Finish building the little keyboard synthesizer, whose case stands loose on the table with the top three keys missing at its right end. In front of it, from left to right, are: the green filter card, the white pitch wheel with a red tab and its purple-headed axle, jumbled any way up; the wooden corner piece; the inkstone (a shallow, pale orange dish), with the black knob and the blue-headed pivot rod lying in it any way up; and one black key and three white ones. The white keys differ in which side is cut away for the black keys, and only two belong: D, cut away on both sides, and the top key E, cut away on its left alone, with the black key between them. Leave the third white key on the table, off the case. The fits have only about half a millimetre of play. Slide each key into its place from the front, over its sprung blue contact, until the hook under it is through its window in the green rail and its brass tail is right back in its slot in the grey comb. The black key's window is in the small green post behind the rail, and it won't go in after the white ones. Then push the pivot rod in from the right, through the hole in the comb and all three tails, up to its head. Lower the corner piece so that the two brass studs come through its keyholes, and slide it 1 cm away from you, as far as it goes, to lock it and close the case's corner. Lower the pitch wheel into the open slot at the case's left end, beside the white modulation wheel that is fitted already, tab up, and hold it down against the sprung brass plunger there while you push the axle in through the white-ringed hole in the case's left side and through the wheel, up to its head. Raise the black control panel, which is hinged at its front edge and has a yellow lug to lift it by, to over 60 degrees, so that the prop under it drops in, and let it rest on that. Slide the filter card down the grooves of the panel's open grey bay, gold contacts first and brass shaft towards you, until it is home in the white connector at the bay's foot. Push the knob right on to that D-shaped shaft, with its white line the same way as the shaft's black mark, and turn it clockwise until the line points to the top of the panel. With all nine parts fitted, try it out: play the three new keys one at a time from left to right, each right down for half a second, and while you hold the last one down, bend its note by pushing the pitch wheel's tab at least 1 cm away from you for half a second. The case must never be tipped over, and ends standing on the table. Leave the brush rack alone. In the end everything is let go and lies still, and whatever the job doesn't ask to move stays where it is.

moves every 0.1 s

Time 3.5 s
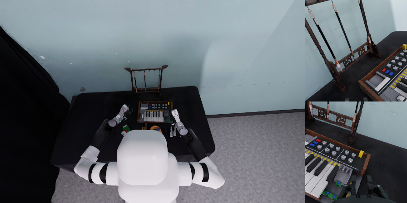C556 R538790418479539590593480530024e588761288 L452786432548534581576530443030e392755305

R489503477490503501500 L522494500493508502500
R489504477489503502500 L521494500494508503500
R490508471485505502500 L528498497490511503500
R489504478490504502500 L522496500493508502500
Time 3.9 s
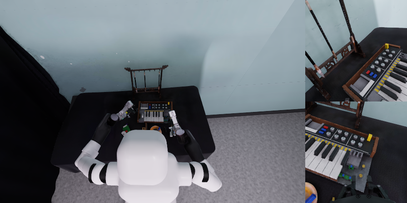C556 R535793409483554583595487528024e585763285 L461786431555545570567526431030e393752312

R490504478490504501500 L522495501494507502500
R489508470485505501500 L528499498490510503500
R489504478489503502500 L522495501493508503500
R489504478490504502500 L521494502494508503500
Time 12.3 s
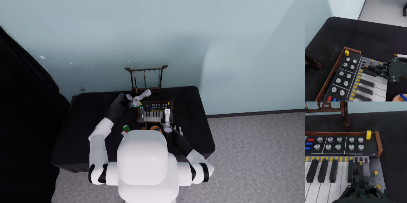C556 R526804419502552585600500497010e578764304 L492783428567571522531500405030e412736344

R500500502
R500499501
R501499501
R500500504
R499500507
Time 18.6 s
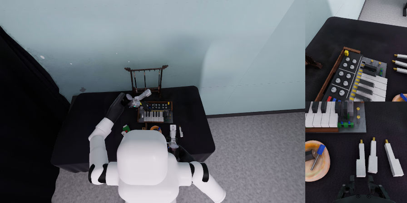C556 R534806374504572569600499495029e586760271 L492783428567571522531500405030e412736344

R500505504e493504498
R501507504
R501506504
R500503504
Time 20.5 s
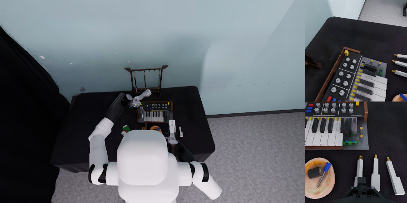C556 R532798385503566575600499496000e583763276 L492783428567571522531500405030e412736344

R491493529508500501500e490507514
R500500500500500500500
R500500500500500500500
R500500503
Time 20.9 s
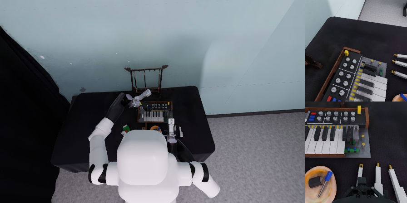C556 R531798389503563577600499496000e581764279 L492783428567571522531500405030e412736344

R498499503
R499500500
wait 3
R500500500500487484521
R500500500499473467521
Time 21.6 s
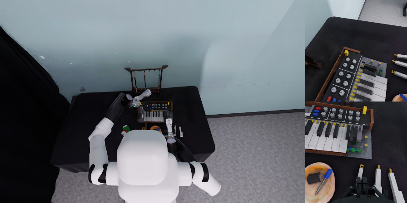C556 R531798388503564577598484510011e585762283 L492783428567571522531500405030e412736344

R501498502500469461516
R501496504501469462500
R500497503500468462500
R502496503500468461500
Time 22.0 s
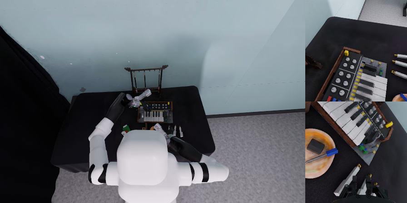C556 R530799388503564577560438550020e596751301 L492783428567571522531500405030e412736344

R502495504501469461500
R502494505501469462500
R507491510503465456500e483391611
R513490512504461450500e451375611
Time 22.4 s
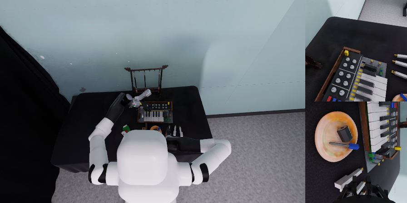C556 R525800385499566575511426566020e597729330 L492783428567571522531500405030e412736344

R518489514505458444500e423370600
R526487518506455439500e399371582
R529483527500453443500e432389544
R526481528500471462500e463428515
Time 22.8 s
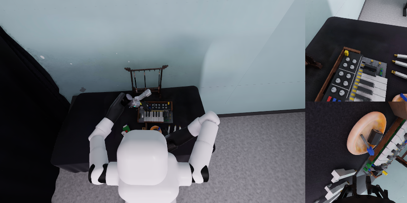C556 R525800386497568573445438556020e578699353 L492783428567571522531500405030e412736344

R524487518500482476500e497463499
R516490511501491487500e500481498
R510496503500499495500
R501498501
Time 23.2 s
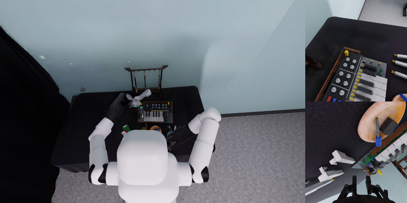C556 R530798390500569573430448549020e578692353 L492783428567571522531500405030e412736344

hold
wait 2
R500501499500516517500
R500500499500532534500
R503502499499538540500
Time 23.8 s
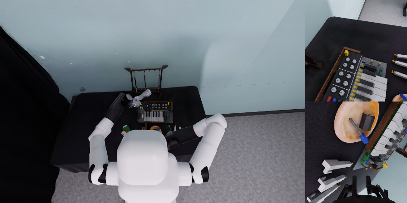C556 R529796391499567574466430563020e588702346 L492783428567571522531500405030e412736344

R505504498498539541500
R506506496497540541500
R506506496497539540500
R504506496498538540500e511533469
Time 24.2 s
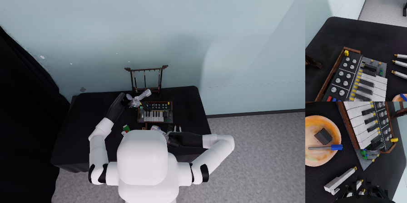C556 R529797390499568573547435560020e602725328 L492783428567571522531500405030e412736344

R504505497498538539500e506525475
R504503498498538539500
R504503498499538539500
R504507496496528524500
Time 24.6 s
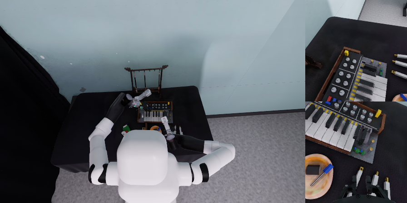C556 R530798390501569572595477521020e603734320 L492783428567571522531500405030e412736344

R503511493493518511500
R499509495493514508500
R499510495493514508500
R500508497494513507500
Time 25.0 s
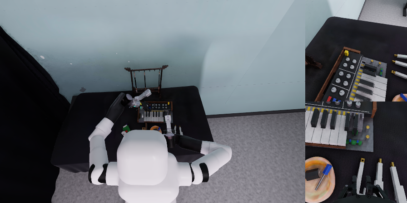C556 R530802387506576564600491501020e600738320 L492783428567571522531500405030e412736344

R500507497494511506500
R501506498496509504500
R501506497496509504500
R500507496495509505500
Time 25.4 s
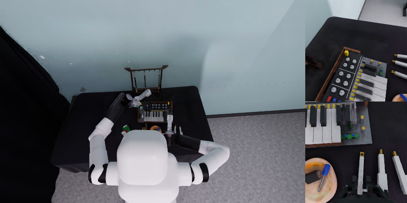C556 R530805385508582557599499487020e598739322 L492783428567571522531500405030e412736344

R501504499496509504500
R501501501498505502500
R502497504
hold
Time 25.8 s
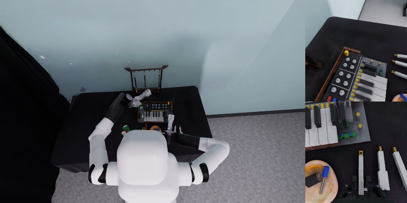C556 R530805385509583554598501481020e598736326 L492783428567571522531500405030e412736344

hold
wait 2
R501505503
R501509505500500501500
R501510505500501501500
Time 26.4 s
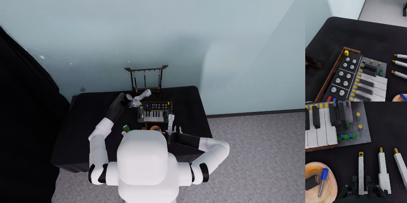C556 R530807387508583555598502481020e598736326 L492783428567571522531500405030e412736344

R502509503
R500506501e500495505
R500505501e500493506
R500504505
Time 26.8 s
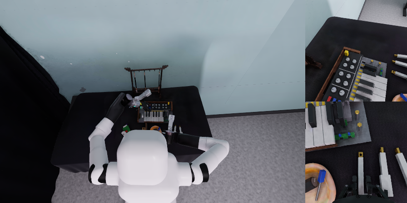C556 R530810387509584554598503481020e598735327 L492783428567571522531500405030e412736344

R501506505500500501500
R501506504
R502503502
hold
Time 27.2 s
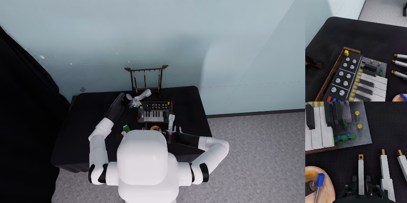C556 R531811389508584554598504481020e598735327 L492783428567571522531500405030e411736344

hold
hold
R500501500500500500480 L494494487502502495493
R500501500500500500480 L489489474504505491493
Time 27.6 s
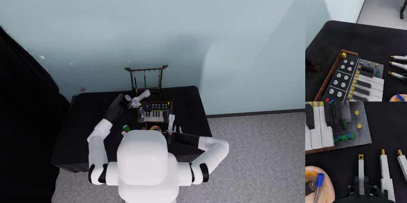C556 R531812389508584554598504481011e598735327 L491780424571567521528501404026e408737341

R500500500500500500490 L485492474504504492495
R500500500500500500490 L486491472504505492500
R500500500500500500490 L487488469504506491500
Re499493507 L486491473503504492500
